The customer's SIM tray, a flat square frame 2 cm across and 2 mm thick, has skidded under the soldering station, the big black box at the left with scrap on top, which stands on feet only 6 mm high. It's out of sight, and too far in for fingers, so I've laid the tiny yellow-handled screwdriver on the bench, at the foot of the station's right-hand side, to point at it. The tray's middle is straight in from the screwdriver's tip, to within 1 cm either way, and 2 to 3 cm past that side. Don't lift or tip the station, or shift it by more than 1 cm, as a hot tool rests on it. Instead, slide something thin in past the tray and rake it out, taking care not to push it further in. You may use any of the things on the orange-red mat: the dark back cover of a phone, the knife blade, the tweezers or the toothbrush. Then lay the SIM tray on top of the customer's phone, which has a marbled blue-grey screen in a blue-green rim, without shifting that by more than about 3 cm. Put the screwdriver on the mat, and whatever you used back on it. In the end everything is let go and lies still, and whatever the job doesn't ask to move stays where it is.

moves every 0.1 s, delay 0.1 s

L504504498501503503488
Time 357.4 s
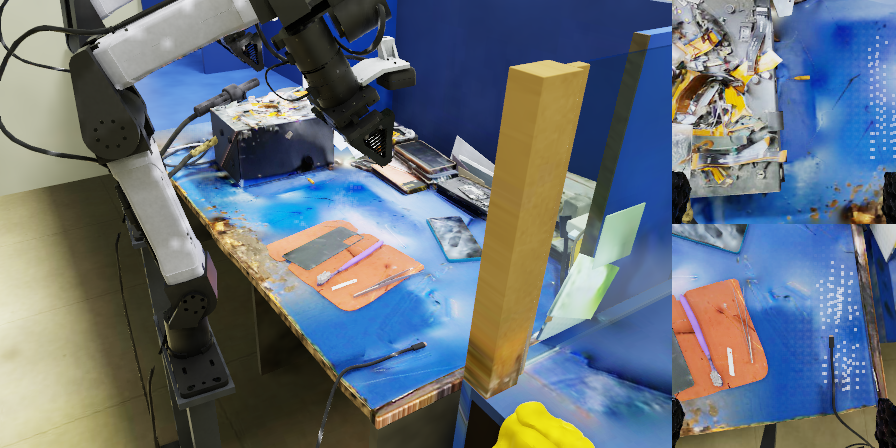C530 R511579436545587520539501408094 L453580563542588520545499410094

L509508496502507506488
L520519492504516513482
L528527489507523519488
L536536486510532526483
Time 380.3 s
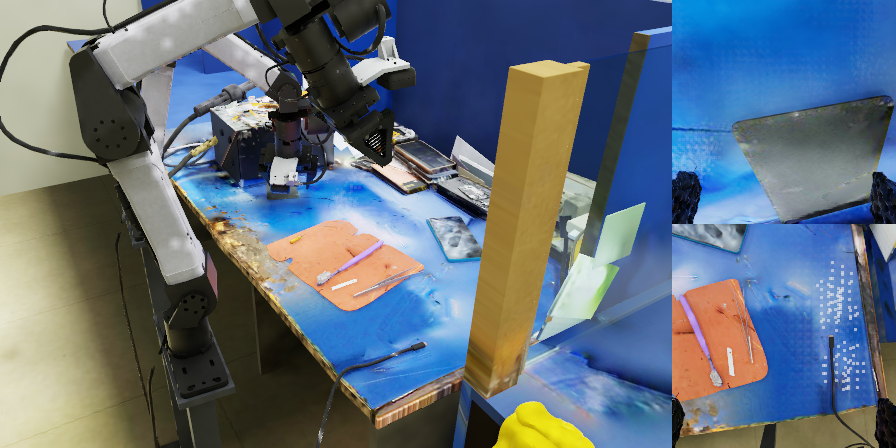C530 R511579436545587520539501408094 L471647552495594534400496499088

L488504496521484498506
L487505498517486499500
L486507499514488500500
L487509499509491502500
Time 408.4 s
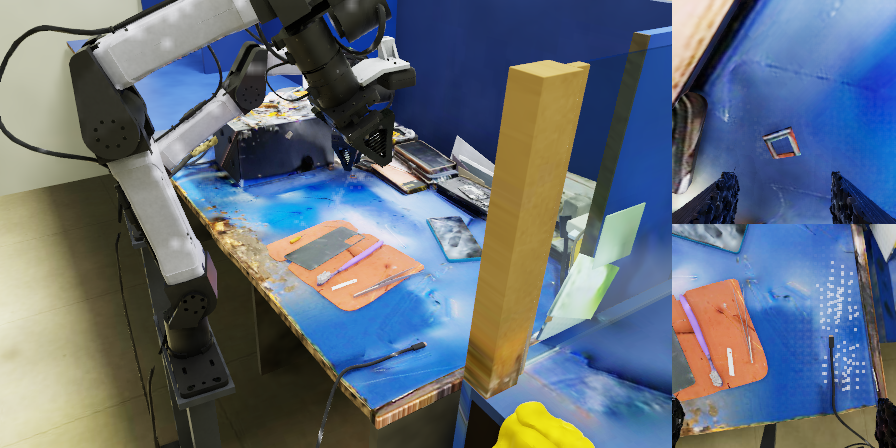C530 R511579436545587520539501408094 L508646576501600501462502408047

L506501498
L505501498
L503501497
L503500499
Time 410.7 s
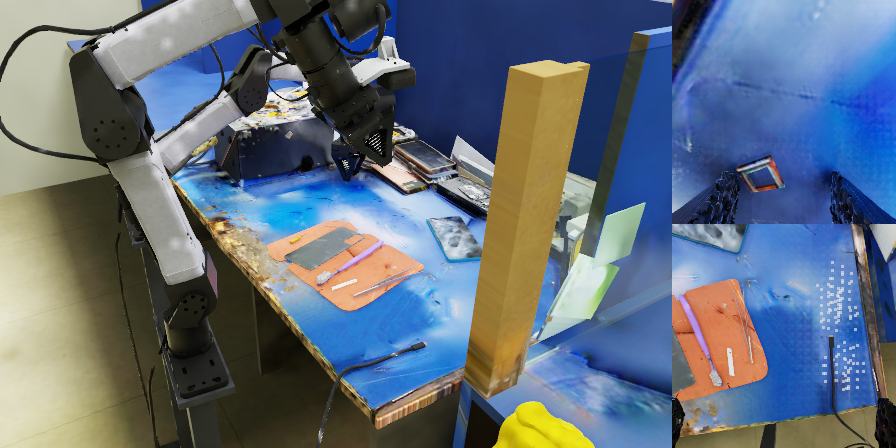C530 R511579436545587520539501408094 L507652574498600498460498408047

L502506508501496497500
L502506507501496497500
L501507507501496498500
L501507507501496498500
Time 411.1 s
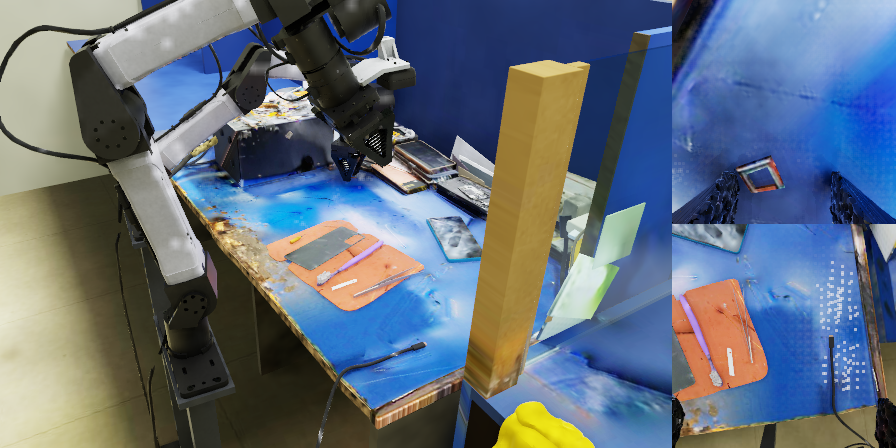C530 R511579436545587520539501408094 L507652574500600499461499408047

L501507507500496499500
L501507507500496499500
L501507507500496499500
L501507507500496499500
L501507507500496499500
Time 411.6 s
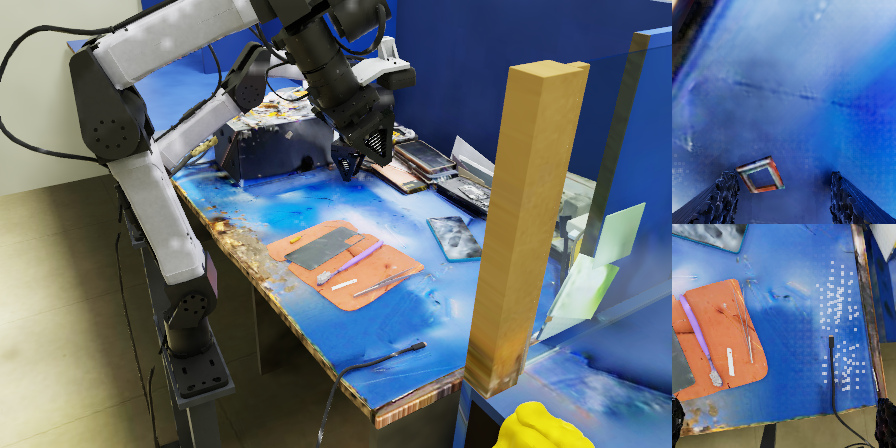C530 R511579436545587520539501408094 L507652574500600499461499408047

L501507507501497499500
L501507507501497499500
L501507507501497499500
L501507507501497499500
L501507507501497499500
L500507507501497499500
L500507507501497499500
L500507507500497499473
L500507507500497499473
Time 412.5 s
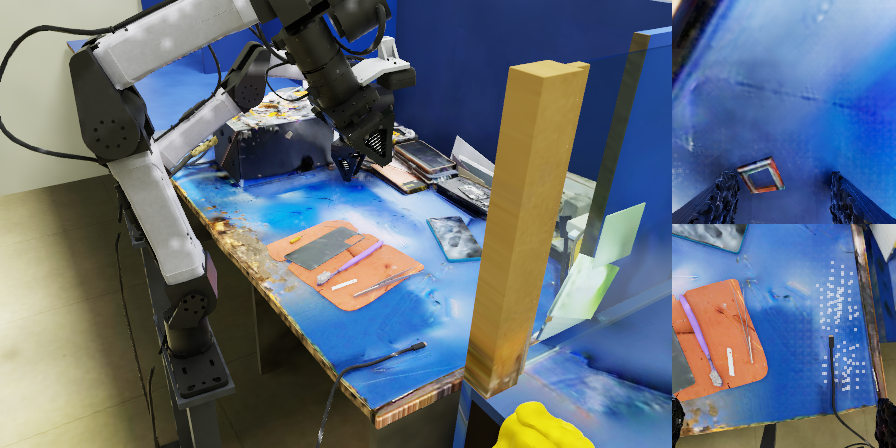C530 R511579436545587520539501408094 L507652575501600499462500408040

L499506504500498500474
L497505500499499502488
L497505500499499502493
L497504500499499502493
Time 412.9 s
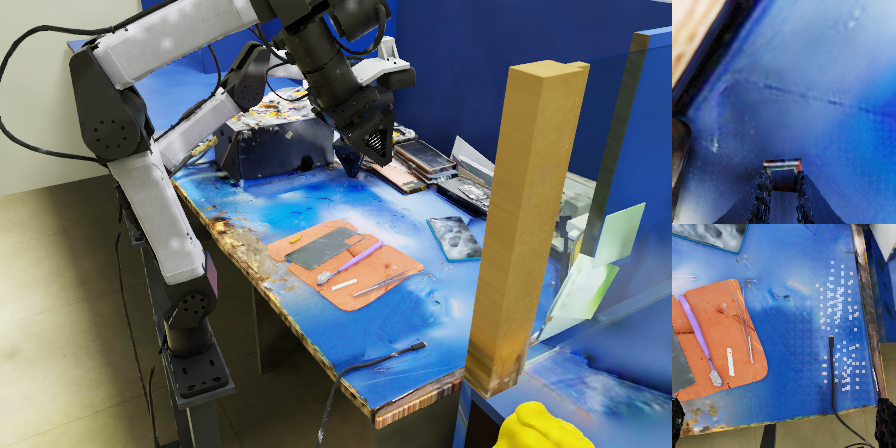C530 R511579436545587520539501408094 L508652576504600500463501407016

L497502499499499501493
L498500498
L501492495498498499490
L504483491497498497490
L512473482496496493490
L519463474495496489490
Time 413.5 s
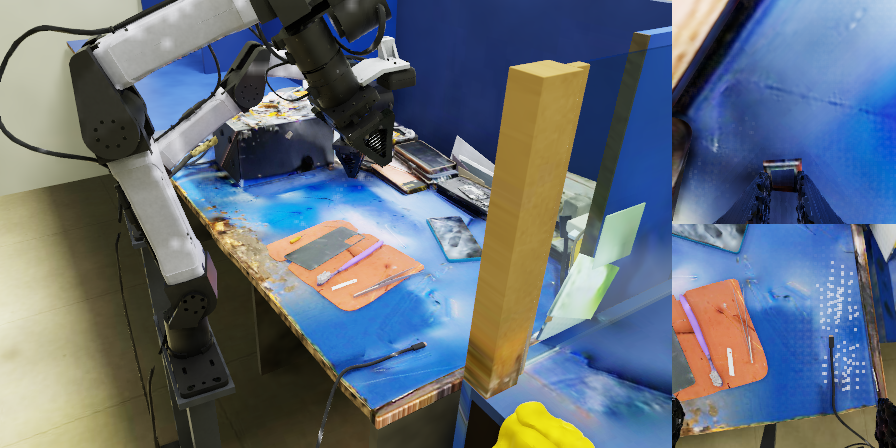C530 R511579436545587520539501408094 L508652576504600499464501407016

L527455464495494485490
L536447455496494481490
L544444445497493478490
L549444441497493475490
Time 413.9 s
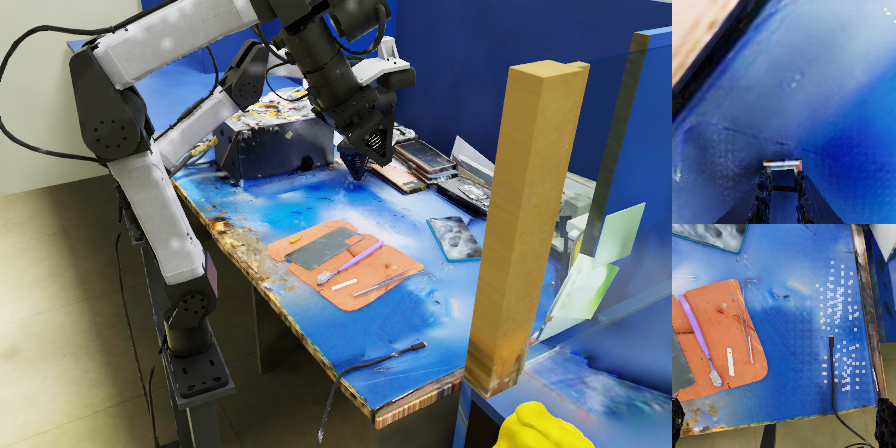C530 R511579436545587520539501408094 L513649567510599493470497405016

L550453437497492475490
L551460435497491474490
L553463435497490474490
L556461435497489472490
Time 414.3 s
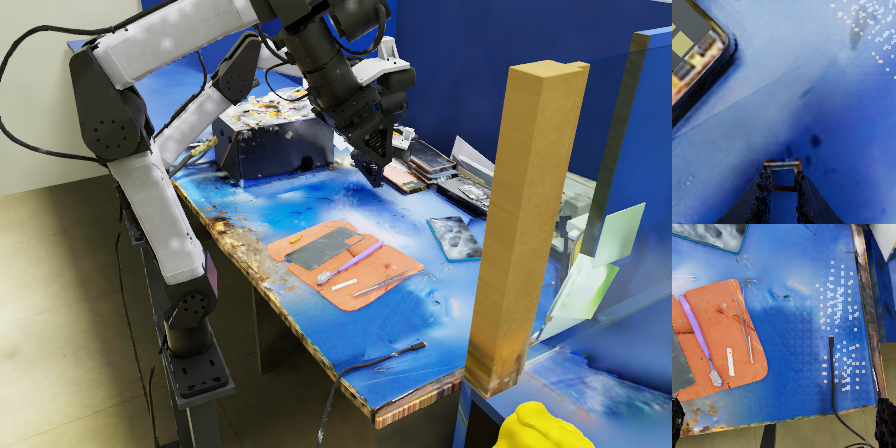C530 R511579436545587520539501408094 L523646546524597491475498403016

L559457436498489471490
L559454437498488470490
L558453442498489471490
L555456447498489472490
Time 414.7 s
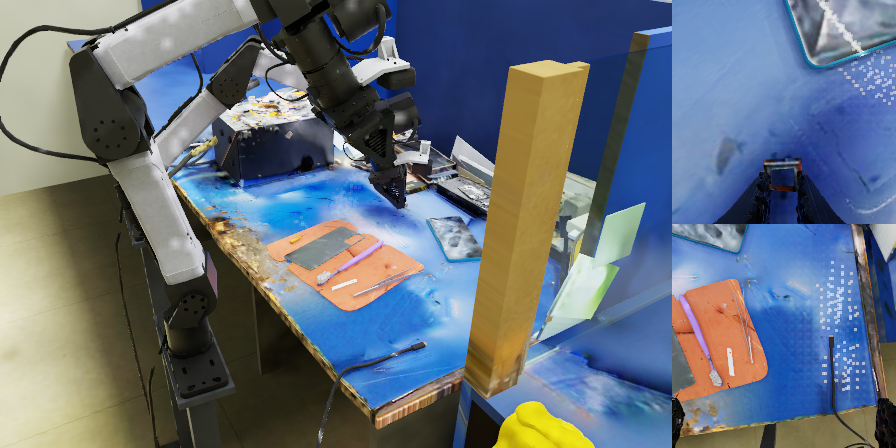C530 R511579436545587520539501408094 L535647524540591490481497402016

L550466461499490477490
L547477472500491481490
L544488482501493486490
L539498487501494489490
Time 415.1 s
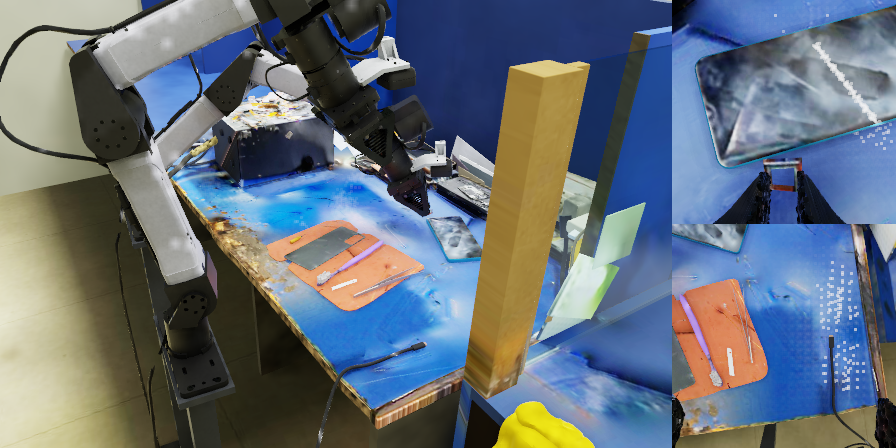C530 R511579436545587520539501408094 L546643510554584491486498401016

L531500491501496492490
L526497491501497492490
L522491493501498491490
L519489494502498492490
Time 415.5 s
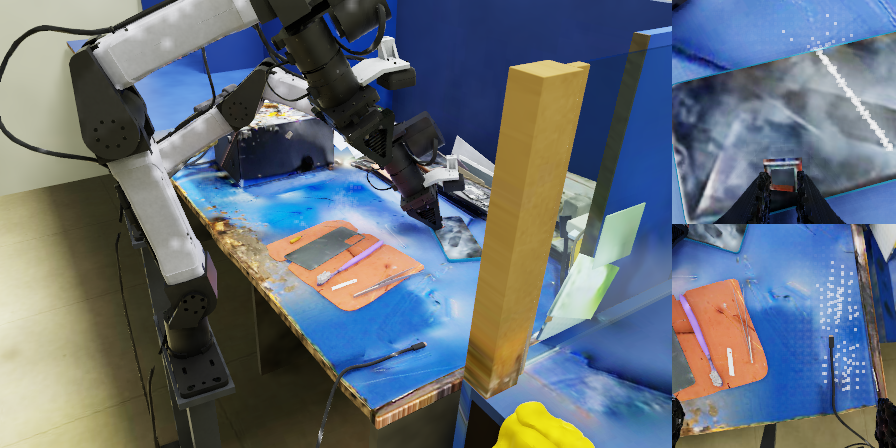C530 R511579436545587520539501408094 L552649508555583492489498401016

L516491494502498493490
L515492495502498493490
L513492495502499494490
L512492495501499494490
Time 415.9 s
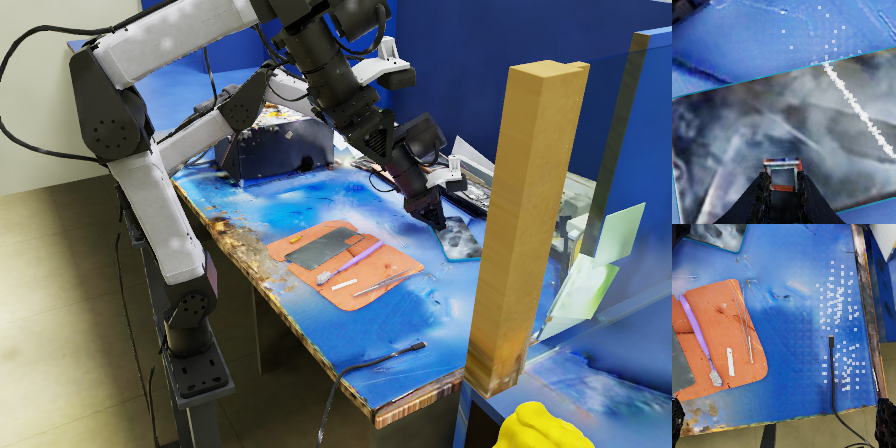C530 R511579436545587520539501408094 L554649508557582493489498401016

L511492495501499495490
L510492495501499495490
L510492495502499495490
L510492495502499495490
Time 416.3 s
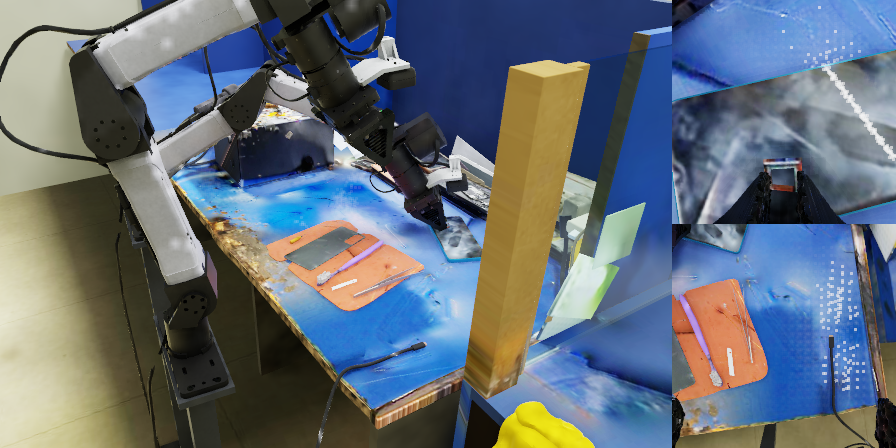C530 R511579436545587520539501408094 L554649508557582493489498401016

L509492495501499495490
L507492496501499496490
L506492499
L505493501
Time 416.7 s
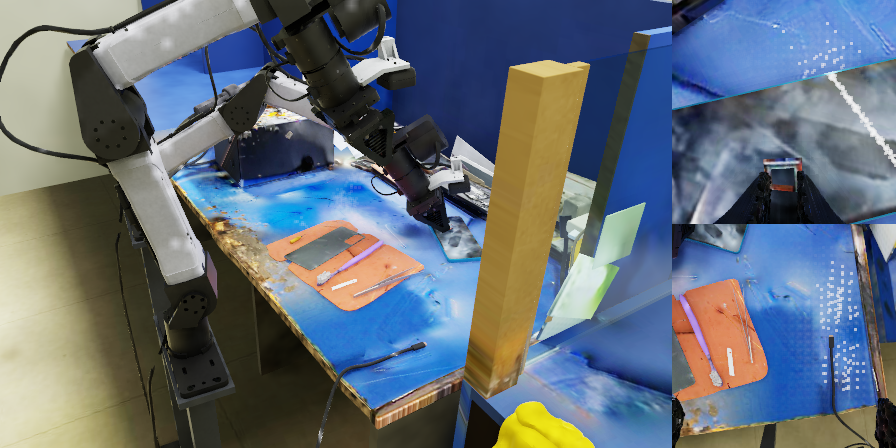C530 R511579436545587520539501408094 L555649506559580494490500401016

L504493502
L502495501
L501496501
L501496501
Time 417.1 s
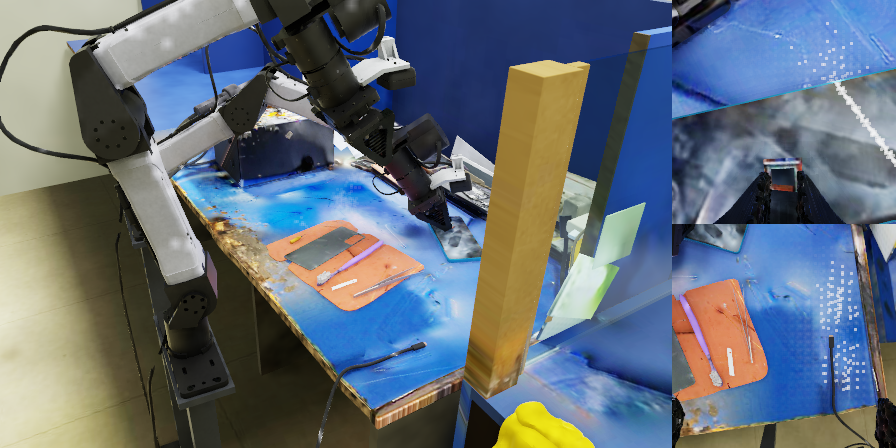C530 R511579436545587520539501408094 L556648506560579495490501400016

L501497501
L501497501
L500497501
L500497501
L500498501
L500498501
L500498501
L500498500
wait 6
L500498500500501500514
L500498500500501500512
L500498500500501500519
L499498499500501500509
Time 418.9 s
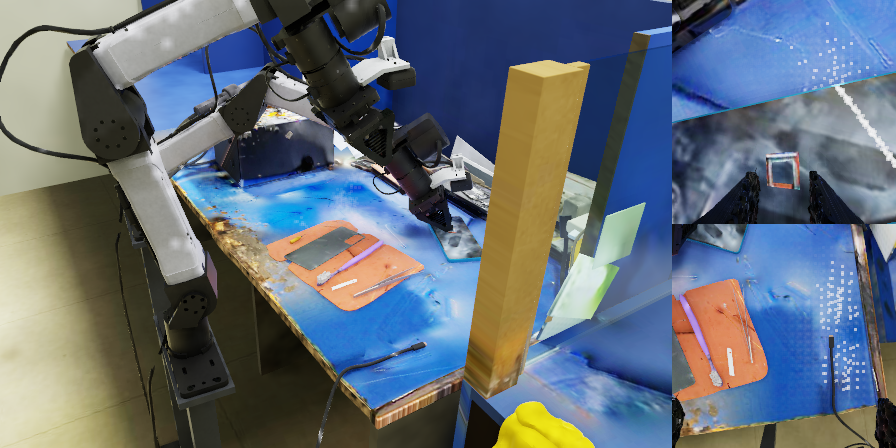C530 R511579436545587520539501408094 L557648506561579495490501400029

L498495499500501500505
L498491500
L491479500
L484466501
L474453502
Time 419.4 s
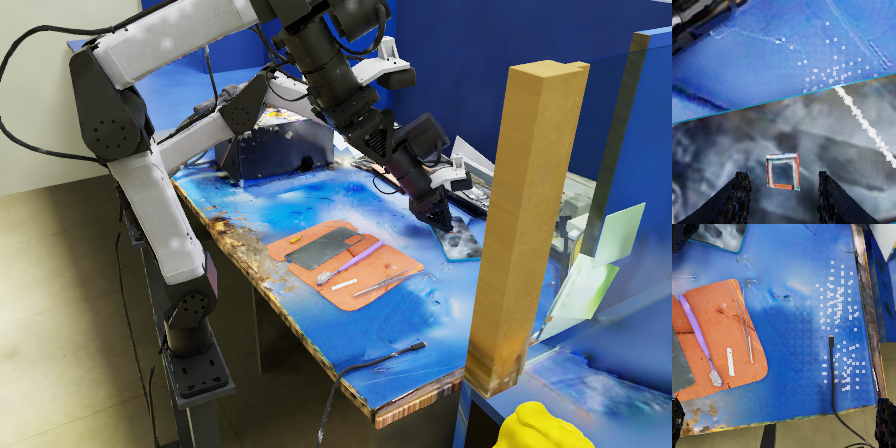C530 R511579436545587520539501408094 L556647506561579495490501400035

L465442504
L467448503
L472462502
L479485502500500504500
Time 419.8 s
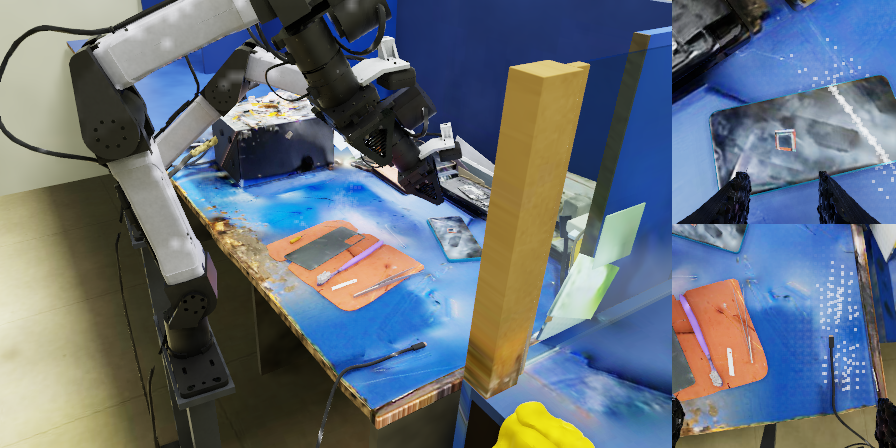C530 R511579436545587520539501408094 L550630507564576494490500400035

L482504502500500507500
L483512502500500507500
L485510501500501506500
L486508500500501506500
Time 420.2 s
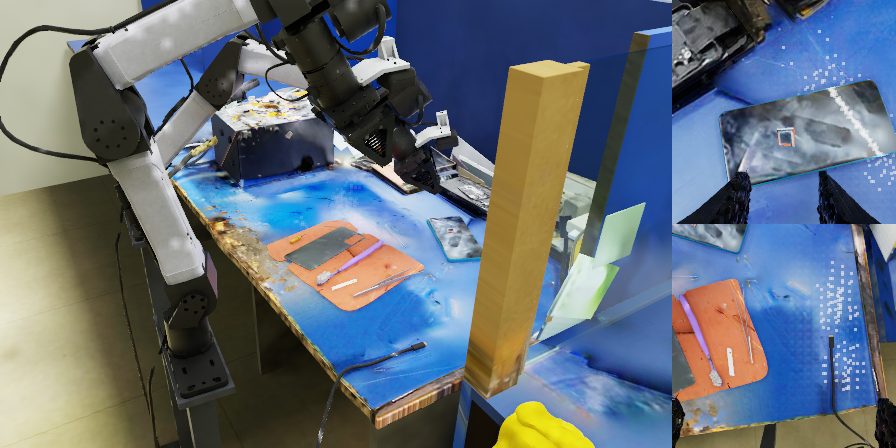C530 R511579436545587520539501408094 L549628507564577494490501400035

L489503500500501504500
L491501500500500503500
L493499500
L496495499
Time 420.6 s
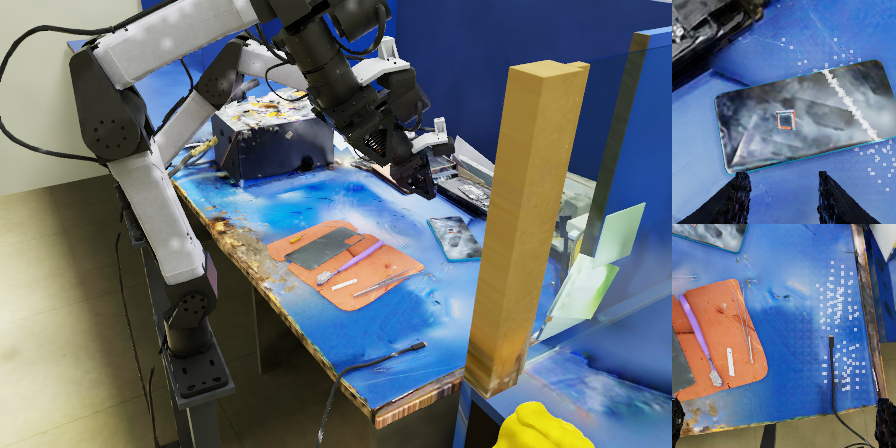C530 R511579436545587520539501408094 L546630507561579495490501400035

L499494500
L500496500
hold
L500502499
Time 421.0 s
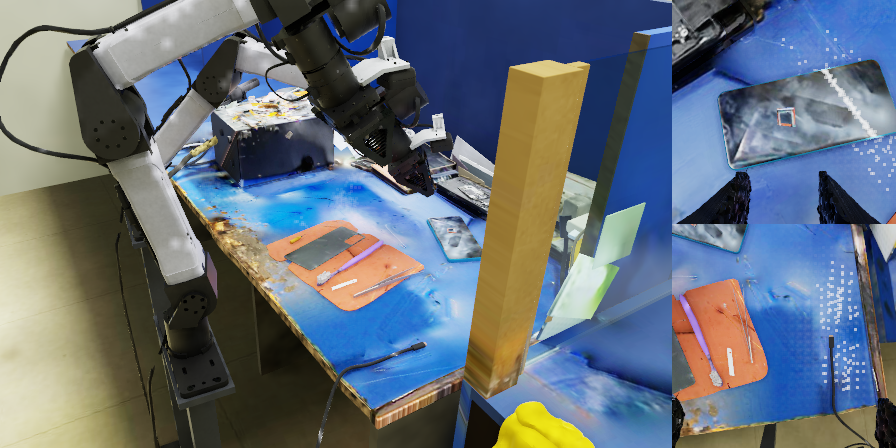C530 R511579436545587520539501408094 L546628508561579495490501400035

L500502500
L500502500
L500502500
L500502499
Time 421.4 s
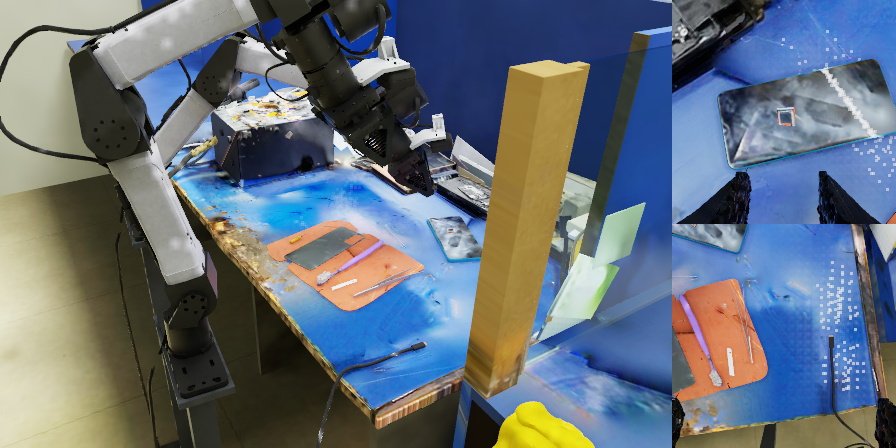C530 R511579436545587520539501408094 L545629507561579495490501400035

hold
hold
hold
hold
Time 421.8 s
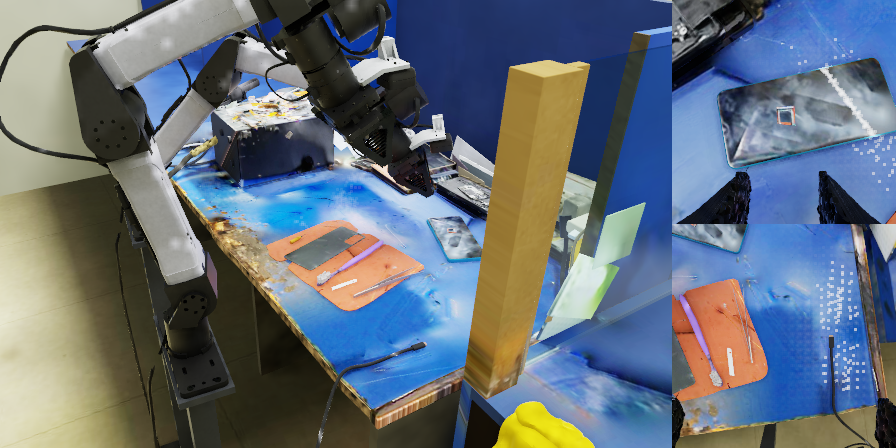C530 R511579436545587520539501408094 L545629507561579495490501400035

hold
hold
hold
hold
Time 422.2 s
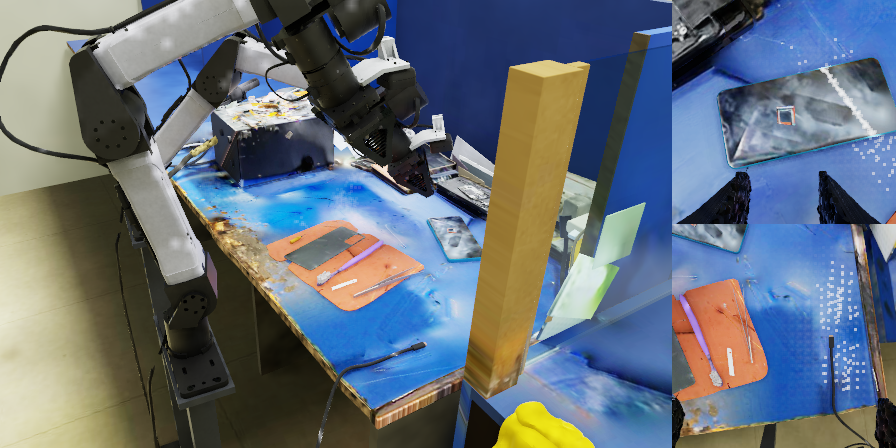C530 R511579436545587520539501408094 L545629507561579495490501400035

done
